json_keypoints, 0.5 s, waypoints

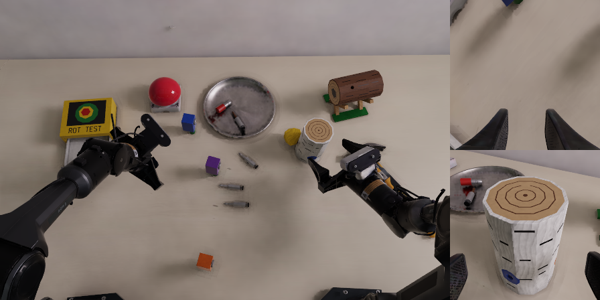R 357 -253 92, 81 44 -39, 48 -88 0, 94. L 349 182 98, 39 -14 -91, -76 -61 -23, 29. Camera 1 1 876, 43 0 -90, -2 -100 0
{"right": {"points": [259.5, -306.2, 138.3, 329.2, -203.0, 91.9, 383.9, -303.4, 91.5]}, "left": {"points": [302.3, 198.4, 207.1, 330.3, 166.9, 92.1, 367.7, 196.9, 103.5]}}

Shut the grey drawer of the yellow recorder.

{"right": {"points": [259.5, -306.4, 137.9, 329.0, -202.8, 91.8, 384.0, -303.6, 91.4]}, "left": {"points": [266.9, 303.4, 199.1, 339.6, 281.0, 102.9, 352.9, 328.0, 115.2]}}
